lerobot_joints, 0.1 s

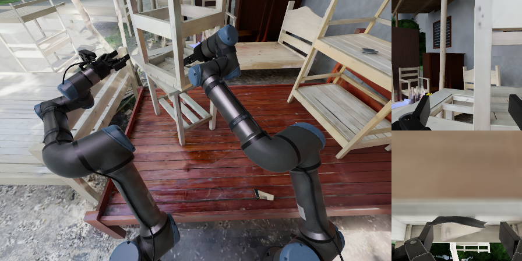R joints -59 -128 -34 -56 104 -191, 804 104 556, 54 60 -59, -74 67 0, 76. L joints -52 -125 -58 33 20 -30, 761 408 627, 81 -56 17, -57 -82 2, 88. Camera -67 33 952, 69 3 -73, 1 -100 -3
{"right_j1.pos": -58.8, "right_j2.pos": -127.7, "right_j3.pos": -34.0, "right_j4.pos": -55.5, "right_j5.pos": 103.5, "right_j6.pos": -190.6, "right_grip.pos": 87, "left_j1.pos": -52.4, "left_j2.pos": -125.0, "left_j3.pos": -58.2, "left_j4.pos": 33.1, "left_j5.pos": 20.2, "left_j6.pos": -30.1, "left_grip.pos": 100}

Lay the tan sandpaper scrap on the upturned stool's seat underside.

{"right_j1.pos": -59.4, "right_j2.pos": -124.1, "right_j3.pos": -38.0, "right_j4.pos": -55.1, "right_j5.pos": 104.0, "right_j6.pos": -191.0, "right_grip.pos": 87, "left_j1.pos": -52.4, "left_j2.pos": -125.0, "left_j3.pos": -58.2, "left_j4.pos": 33.1, "left_j5.pos": 20.2, "left_j6.pos": -30.1, "left_grip.pos": 100}
